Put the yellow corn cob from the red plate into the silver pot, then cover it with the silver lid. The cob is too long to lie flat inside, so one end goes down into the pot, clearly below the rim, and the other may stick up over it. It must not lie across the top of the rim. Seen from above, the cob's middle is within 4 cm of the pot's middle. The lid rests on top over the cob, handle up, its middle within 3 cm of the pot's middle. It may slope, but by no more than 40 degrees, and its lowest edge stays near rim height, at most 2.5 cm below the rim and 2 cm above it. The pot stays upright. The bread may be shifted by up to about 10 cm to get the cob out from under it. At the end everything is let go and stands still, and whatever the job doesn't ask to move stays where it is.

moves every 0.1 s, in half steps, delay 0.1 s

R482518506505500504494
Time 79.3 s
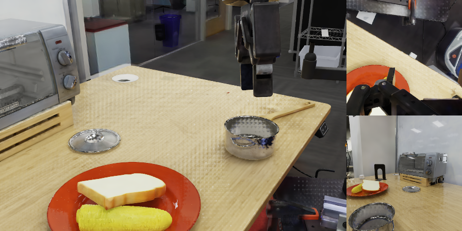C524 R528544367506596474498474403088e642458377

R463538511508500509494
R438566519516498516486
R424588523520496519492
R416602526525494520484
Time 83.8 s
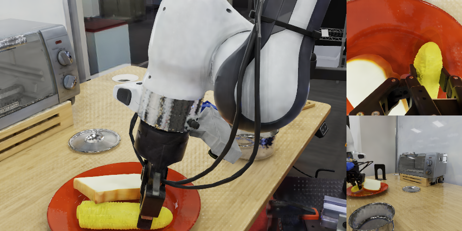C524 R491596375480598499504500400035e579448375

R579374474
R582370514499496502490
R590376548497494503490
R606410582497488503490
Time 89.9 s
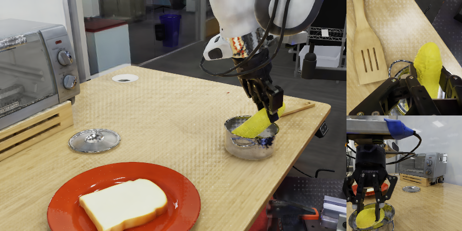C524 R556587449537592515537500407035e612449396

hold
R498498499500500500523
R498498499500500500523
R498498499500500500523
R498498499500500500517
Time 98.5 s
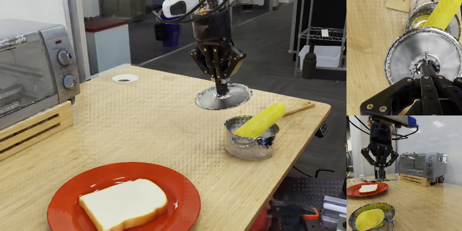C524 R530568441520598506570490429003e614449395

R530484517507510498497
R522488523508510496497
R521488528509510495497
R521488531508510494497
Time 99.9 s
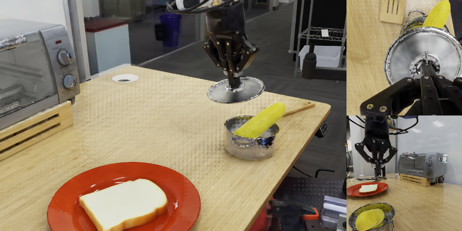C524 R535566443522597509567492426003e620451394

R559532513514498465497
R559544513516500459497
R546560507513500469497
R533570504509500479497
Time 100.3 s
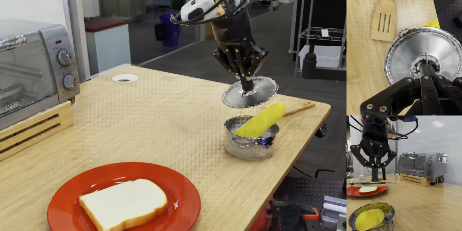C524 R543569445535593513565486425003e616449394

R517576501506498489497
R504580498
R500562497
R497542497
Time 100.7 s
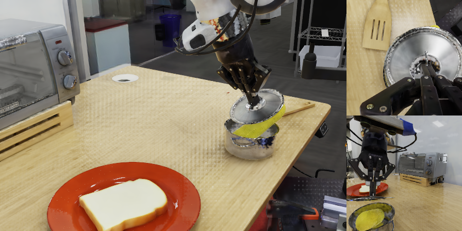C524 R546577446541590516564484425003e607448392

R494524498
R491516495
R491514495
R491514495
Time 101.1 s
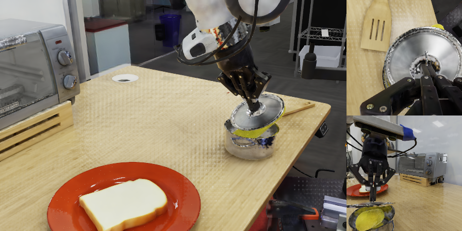C524 R546580446542589516564484425003e603447392

R495512493
R499510494
R501508496
R500504497
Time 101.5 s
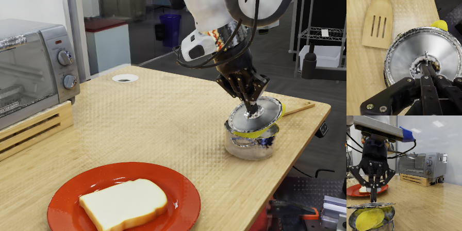C524 R546581445541590517565484425003e602447392

hold
hold
hold
R500498500500500500523
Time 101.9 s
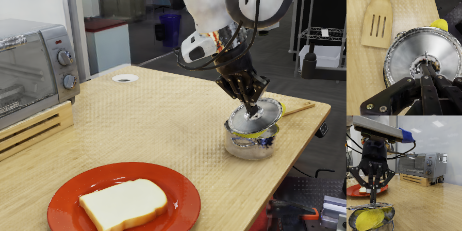C524 R546582445541590517565484425003e602447392

R500498500500500500523
R500498500500500500522
R500498500500500500513
hold
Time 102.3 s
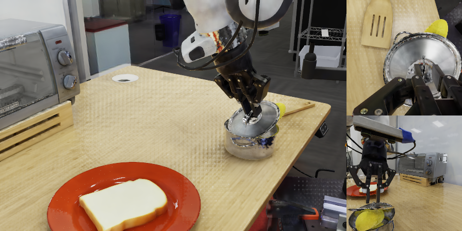C524 R546582445541590517565484425025e602447392

hold
R488472495
R476446491
R473406488500502500535
R473376485497502500535
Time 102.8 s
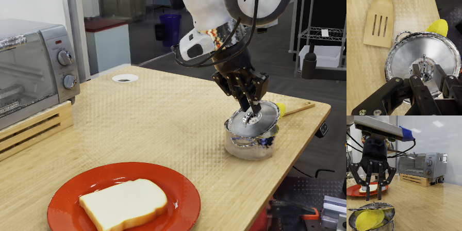C524 R543577445541589518565485426029e605447392

R480376483496502502540
R488386483493502502540
R498424483493502502540
R503456484492502501533
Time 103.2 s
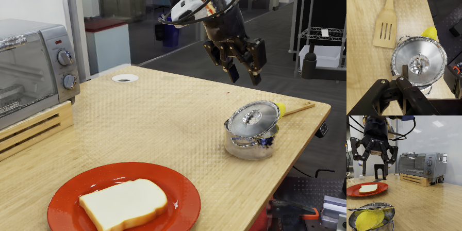C524 R540563445541589519565487425059e612448392

R504480485493500499525
R506488487493500496516
R506490487493500496507
R506490487493500496500
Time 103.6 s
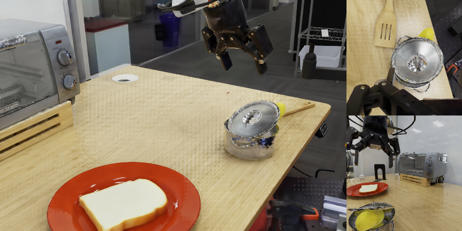C524 R540560445540590518564487424089e615449393

R502490491494498498500
R500492497
R500494500
hold
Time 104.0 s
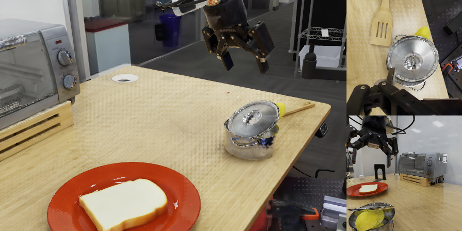C524 R541559443541590516564484425089e615449393

hold
hold
hold
hold
hold
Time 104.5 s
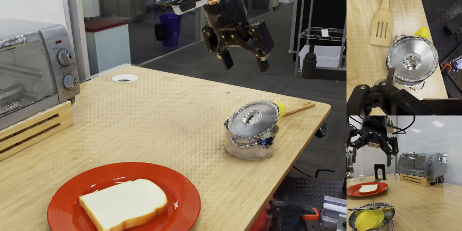C524 R541559443541590516564484425089e615449392

hold
hold
hold
hold
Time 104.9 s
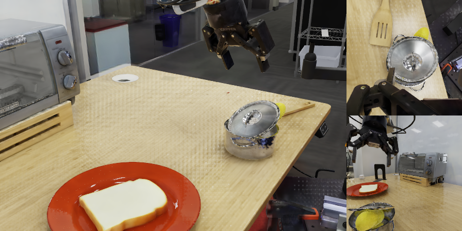C524 R541559443541590516564484425089e615449392

hold
hold
hold
hold
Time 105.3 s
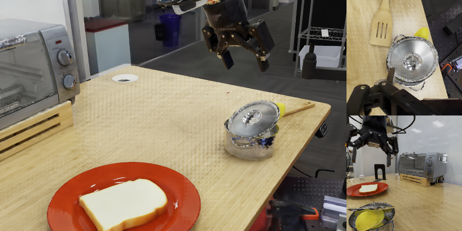C524 R541559443541590516564484425089e615449392

done
